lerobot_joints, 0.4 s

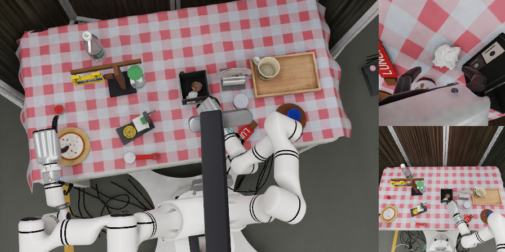R joints 66 -102 -4 -102 -25 82 -72, 370 -95 58, 17 -24 -96, 81 59 -1, 71, tips 3 57 131, 4 144 138, -8 89 82, -26 88 79, -46 93 78. L joints -7 -68 -3 -88 82 87 5, 353 436 215, 53 -25 -81, 85 9 52, 103, tips -4 36 131, -5 155 139, 9 85 83, 27 86 78, 45 93 75. Camera 37 37 1814, 17 -2 -99, -14 -99 0
{"right_j1.pos": 66.1, "right_j2.pos": -102.5, "right_j3.pos": -3.6, "right_j4.pos": -102.4, "right_j5.pos": -25.3, "right_j6.pos": 81.6, "right_j7.pos": -72.0, "right_grip.pos": 69, "right_thumb_x.pos": 2.9, "right_thumb_y.pos": 56.6, "right_thumb_z.pos": 131.0, "right_index_x.pos": 3.7, "right_index_y.pos": 143.9, "right_index_z.pos": 138.4, "right_middle_x.pos": -8.1, "right_middle_y.pos": 88.6, "right_middle_z.pos": 82.1, "right_ring_x.pos": -26.3, "right_ring_y.pos": 87.9, "right_ring_z.pos": 78.9, "right_little_x.pos": -45.6, "right_little_y.pos": 93.0, "right_little_z.pos": 77.7, "left_j1.pos": -6.6, "left_j2.pos": -67.7, "left_j3.pos": -3.2, "left_j4.pos": -88.3, "left_j5.pos": 82.4, "left_j6.pos": 86.7, "left_j7.pos": 5.4, "left_grip.pos": 100, "left_thumb_x.pos": -4.2, "left_thumb_y.pos": 36.0, "left_thumb_z.pos": 130.7, "left_index_x.pos": -5.3, "left_index_y.pos": 154.6, "left_index_z.pos": 139.5, "left_middle_x.pos": 9.1, "left_middle_y.pos": 85.2, "left_middle_z.pos": 82.6, "left_ring_x.pos": 26.9, "left_ring_y.pos": 86.3, "left_ring_z.pos": 78.0, "left_little_x.pos": 45.4, "left_little_y.pos": 92.6, "left_little_z.pos": 75.1}

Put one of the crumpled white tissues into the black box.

{"right_j1.pos": 68.6, "right_j2.pos": -108.3, "right_j3.pos": -2.3, "right_j4.pos": -98.1, "right_j5.pos": -21.3, "right_j6.pos": 87.4, "right_j7.pos": -78.0, "right_grip.pos": 75, "right_thumb_x.pos": 2.9, "right_thumb_y.pos": 57.2, "right_thumb_z.pos": 131.0, "right_index_x.pos": 3.7, "right_index_y.pos": 143.4, "right_index_z.pos": 138.4, "right_middle_x.pos": -8.1, "right_middle_y.pos": 88.6, "right_middle_z.pos": 82.1, "right_ring_x.pos": -26.3, "right_ring_y.pos": 87.9, "right_ring_z.pos": 78.9, "right_little_x.pos": -45.6, "right_little_y.pos": 93.0, "right_little_z.pos": 77.8, "left_j1.pos": -6.6, "left_j2.pos": -67.7, "left_j3.pos": -3.2, "left_j4.pos": -88.3, "left_j5.pos": 82.4, "left_j6.pos": 86.7, "left_j7.pos": 5.4, "left_grip.pos": 100, "left_thumb_x.pos": -4.2, "left_thumb_y.pos": 35.9, "left_thumb_z.pos": 130.7, "left_index_x.pos": -5.3, "left_index_y.pos": 154.6, "left_index_z.pos": 139.5, "left_middle_x.pos": 9.1, "left_middle_y.pos": 85.2, "left_middle_z.pos": 82.6, "left_ring_x.pos": 26.9, "left_ring_y.pos": 86.3, "left_ring_z.pos": 78.0, "left_little_x.pos": 45.4, "left_little_y.pos": 92.6, "left_little_z.pos": 75.1}
